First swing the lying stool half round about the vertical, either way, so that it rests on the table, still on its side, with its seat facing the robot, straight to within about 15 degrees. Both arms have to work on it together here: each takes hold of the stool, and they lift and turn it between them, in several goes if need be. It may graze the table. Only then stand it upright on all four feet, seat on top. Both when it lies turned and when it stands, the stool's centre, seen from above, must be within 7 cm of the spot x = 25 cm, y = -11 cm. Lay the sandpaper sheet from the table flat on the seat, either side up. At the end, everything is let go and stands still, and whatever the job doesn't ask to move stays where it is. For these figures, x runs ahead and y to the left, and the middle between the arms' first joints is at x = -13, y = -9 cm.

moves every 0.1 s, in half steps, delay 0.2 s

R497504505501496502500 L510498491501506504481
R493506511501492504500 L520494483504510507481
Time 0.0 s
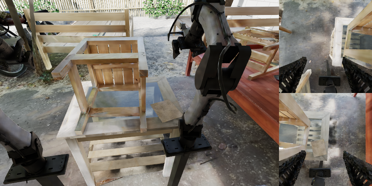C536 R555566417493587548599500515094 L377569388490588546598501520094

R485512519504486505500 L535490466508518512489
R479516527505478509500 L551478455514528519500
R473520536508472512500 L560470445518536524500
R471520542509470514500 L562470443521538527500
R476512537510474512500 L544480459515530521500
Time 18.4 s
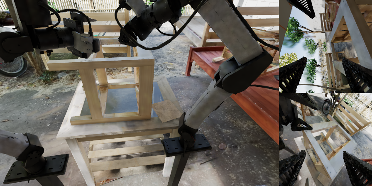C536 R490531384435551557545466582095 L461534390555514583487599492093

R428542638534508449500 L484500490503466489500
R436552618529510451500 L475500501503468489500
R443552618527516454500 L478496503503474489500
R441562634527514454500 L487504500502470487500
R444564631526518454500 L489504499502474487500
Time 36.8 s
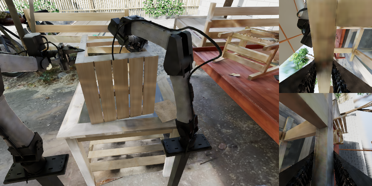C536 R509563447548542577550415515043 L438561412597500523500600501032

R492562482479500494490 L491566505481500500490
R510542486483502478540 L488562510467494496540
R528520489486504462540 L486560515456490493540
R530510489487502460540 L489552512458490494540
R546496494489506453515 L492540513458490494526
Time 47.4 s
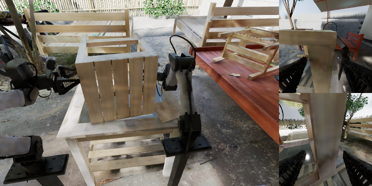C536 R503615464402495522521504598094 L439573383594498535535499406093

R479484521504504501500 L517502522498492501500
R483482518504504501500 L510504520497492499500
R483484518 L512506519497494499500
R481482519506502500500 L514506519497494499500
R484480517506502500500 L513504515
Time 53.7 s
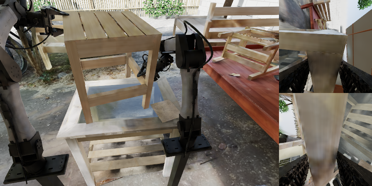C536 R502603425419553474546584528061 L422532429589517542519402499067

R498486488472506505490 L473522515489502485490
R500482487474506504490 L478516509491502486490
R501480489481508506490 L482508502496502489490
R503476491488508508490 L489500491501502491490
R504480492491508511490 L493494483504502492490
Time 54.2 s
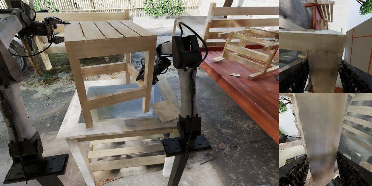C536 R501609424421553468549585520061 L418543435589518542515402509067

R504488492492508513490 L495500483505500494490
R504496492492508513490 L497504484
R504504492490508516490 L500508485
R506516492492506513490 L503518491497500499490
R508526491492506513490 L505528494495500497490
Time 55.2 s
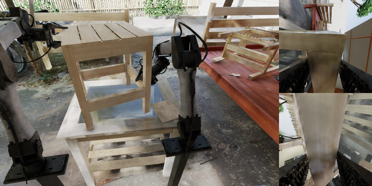C536 R500610424423556469552583521061 L415546434589515544512401508067

R516562491492502507490 L508556504484498501490
R516566491492502507490 L508560504481498500490
R516568491492502507490 L508562504481498500490
R518568490492502507490 L508560504482498502490
R518568490490500507490 L510560505482498502490
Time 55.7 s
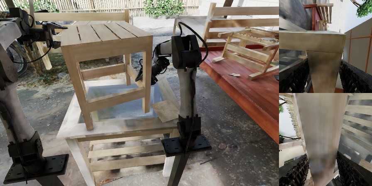C536 R500610424423556469552583521061 L415546434589514544512401507067

R518566490490500507490 L510560505482498502490
R518566490490500507490 L510560505482498502490
R518566490490500507490 L510560505482498502490
R518566490490500507490 L510560505482498502490
R518566490490500507490 L510560505482498502490
R518566490490500507490 L510558505482498502490
R507536481485502507535 L497534497491498499528
R496506474479504507535 L486508490501498496528
R497506478481504506528 L489510493501500496525
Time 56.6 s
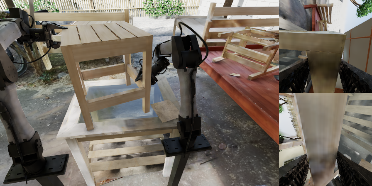C536 R500610424423556470552583522066 L415547434589514544512401507069

R502502480480506504500 L495492491506502498500
R513492489487510500500 L489492487
R527482500494514495500 L480492483
R547462502501518489500 L466488473502498499500
R566442502509520482500 L455484464502496499500
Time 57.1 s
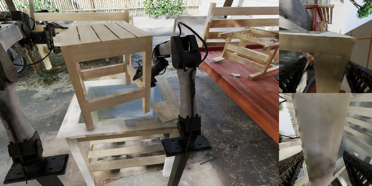C536 R499611425423557470552582524094 L414550435588515544513401509093

R563444499508520485500 L458488467
R580454496508520479500 L460490460501494496500
R592470486504520472500 L462488453500492494500
R588484481499518471500 L466486452500492494500
R595502470497516470500 L464478444503488495500
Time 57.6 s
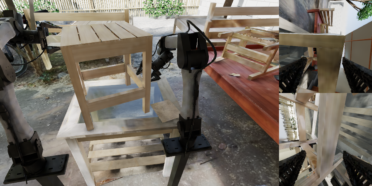C536 R506602427427566484559574532094 L408549432586517549514401509093

R600520458494514466500 L466476439505486496500
R590530453490512469500 L472482444503486495500
R593546444488508468500 L473480454505486496500
R595556441487506466500 L475482462505486496500
R585554444488504468500 L478488469505488496500
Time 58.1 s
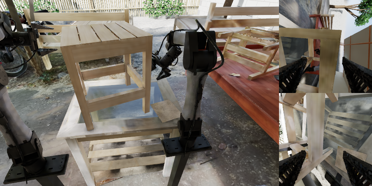C536 R520601428439579496574558534094 L402548424581517556512401512093

R588556445490502468460 L478488471505488496500
R590558445493500464460 L481486474506488498500
R582552447492502469473 L484486476506490498500
R584556448494502468493 L488488481506494498500
R587562450496502466500 L491490484
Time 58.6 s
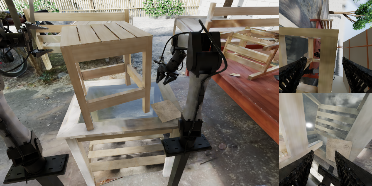C536 R532609422456589497584543534053 L399547420576516563511401513093

R581560450494502468500 L494494487
R581564450494500466500 L493496485
R576562453496500468500 L493494485
R573562452494502468500 L493494485
R558544457493502477500 L496492487
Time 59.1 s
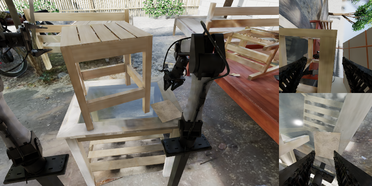C536 R544617418473596499590525537049 L398546420575516564511401512093

R549540464493502479500 L501492489
R545540463494504481500 L504492492
R541544458492504482500 L505496496
R539540456492504482500
R534534460493504483500
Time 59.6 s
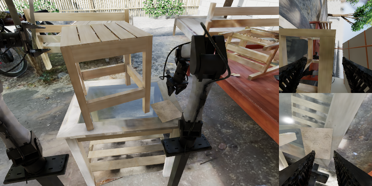C536 R550624416487599501592512539049 L397545418575515565510401510093

R530532461491504486500
R525532461491504486500
R523534459489504487500
R520536458489504487500
R521530460490506488500
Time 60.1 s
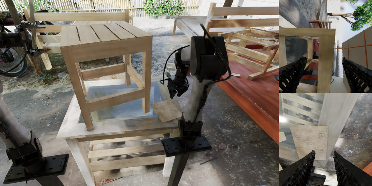C536 R553628416494600503592504539049 L398545418575514565510401510093

R521526460489508491500
R521520460487508493500
R518518459488510495500
R518518457486510496500
R518518457486510496500
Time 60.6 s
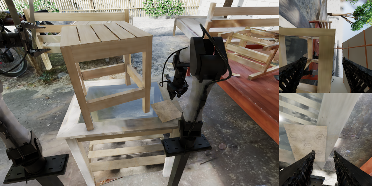C536 R554629416498600505591500541049 L398545418575514565510401510093

R515516462489508497500
R510508472491506499500
R509502482494504500500
R505500488
R503500489
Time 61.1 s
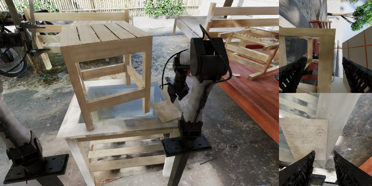C536 R555632412499600501592500539049 L398545418575514565510401510093

R500500492
R500500494
hold
hold
hold
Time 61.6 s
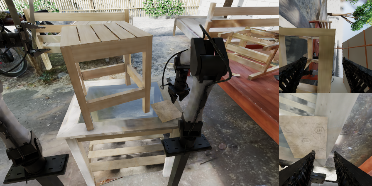C536 R555632411499600499593501538049 L398545418575514565510401510093

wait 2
R499518504
R499532504500502500500
R498542507
R498544515
R500542521
R498538521
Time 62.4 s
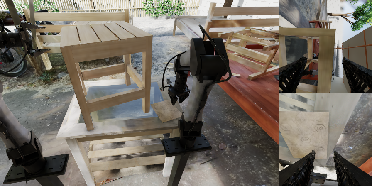C536 R555635409499600497593502537049 L398545418575514565510401510093

R498536520
R499532517
R498534515
R498534515
R498530515
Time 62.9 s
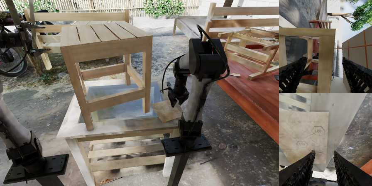C536 R556639409500600498593501537049 L398545418575514565510401510093

R498524515
R498520515
R498518513
R497518511
R498514507
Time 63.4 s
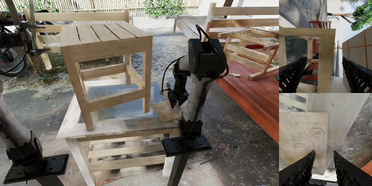C536 R556641410500600498593501537049 L398545418575514565510401510093

R497508505
R497504505
R497504503
R499504503
R499504503
hold
R499502503502500499460
R499502503502500499460
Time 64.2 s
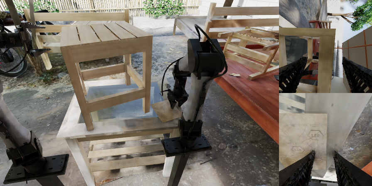C536 R556642411500600498593501537049 L398545418575514565510401510093

R503502501501500497472
R499504496498500501492
R498504494498500501493
R498504494498500501493
R498504494498500501493
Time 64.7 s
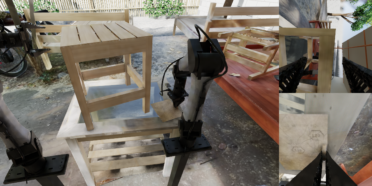C536 R556642412500600500593500537009 L398545418575514565510401510093

R500504494
R500504494
R498504494
R498504494
R498504494
R498504494
R498504494
R498504494
R498488494500502506493
R498472494502506512493
R497444497505510522493
R494416500508514531493
R487380504513516540493
R474354512517518547493
R462344514518516551493
R454344508515516554493
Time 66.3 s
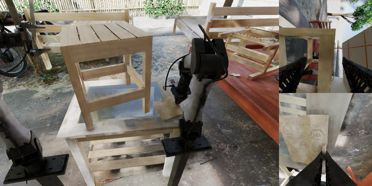C536 R557634413488599504596510527009 L398545418575514565510401510093

R448344508513516557493
R446342508512518559493
R443336512514520558493
R439332513515520560493
R438330515515520560493
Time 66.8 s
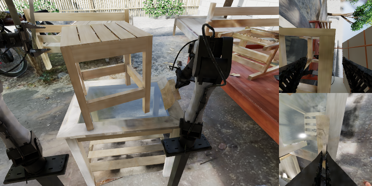C536 R554611420464591518593534517009 L397545418575514565510401510093

R438326517515520562493
R439324519513520563493
R441324519511518563493
R443324520510518564493
R446326521508516565493
